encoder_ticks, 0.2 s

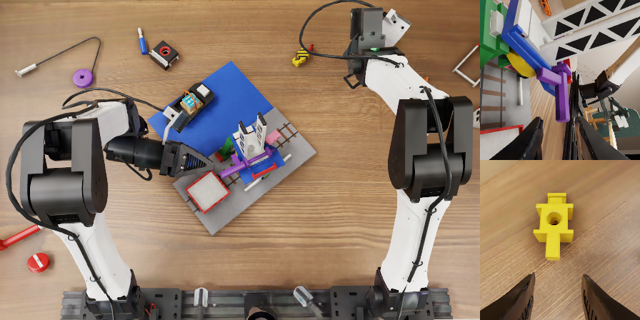R joints 3 131 92 -15 27 34, 562 -295 62, 56 -43 -71, -64 -77 -4, 37. L joints 2 121 65 -73 74 61, 273 95 112, -13 -97 -21, -39 -14 91, 23. Camera 29 21 890, 31 1 -95, -1 -100 -1
2086,3536,3100,1882,2358,2439,37,2066,3425,2793,1221,2890,2738,23

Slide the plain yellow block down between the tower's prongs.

2104,3564,3129,1864,2397,2453,37,2066,3425,2793,1221,2890,2738,23
